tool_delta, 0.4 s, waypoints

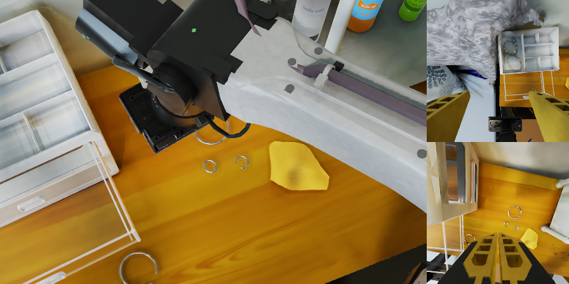R -43 590 252, -15 97 21, 84 1 54, 0. L -329 433 91, -17 88 44, 92 -2 39, 94. Camera 743, 0 94 35, 100 0 0

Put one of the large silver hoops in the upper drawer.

R497514524500493498542 L500500500500500500501
